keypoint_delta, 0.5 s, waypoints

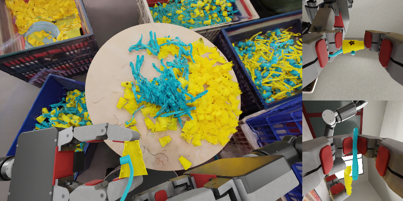R -27 216 -105, -94 -27 -22, 24 -96 17, 11. L -7 264 -25, 92 -39 9, -10 0 99, 51. Camera 668, 8 96 28, 100 -9 0

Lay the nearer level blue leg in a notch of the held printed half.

R500503500501494500499503500 L500500500500500496499500505
